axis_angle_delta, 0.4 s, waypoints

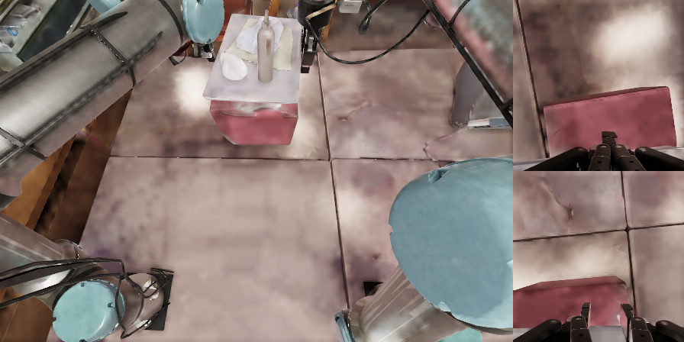R 598 -101 329, 0 -2 -100, -99 11 0, 35. L 631 158 323, 19 -12 -97, 97 -12 21, 0. Camera 74 2 754, 43 4 -90, 3 -100 -2

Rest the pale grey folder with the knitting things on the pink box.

right position: 0.3 2.7 -2.6; rotation: -0.76 -0.06 0.65 0.8
left position: -0.1 2.0 -2.5; rotation: -0.99 -0.02 0.12 1.7; gripper: 0.0
